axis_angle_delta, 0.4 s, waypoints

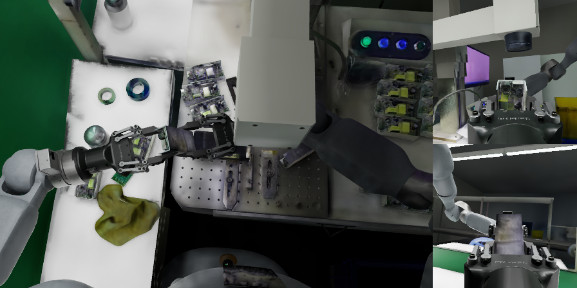R 340 142 216, -30 94 17, 95 30 7, 51. L 333 159 240, 30 -95 12, -95 -30 -7, 51. Camera 95 44 973, 31 3 -95, 8 -100 0

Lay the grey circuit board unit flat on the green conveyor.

right position: -0.1 0.0 0.0; gripper: 7.0
left position: 0.0 -0.1 0.2; rotation: 0.49 -0.85 0.22 0.1; gripper: 3.5
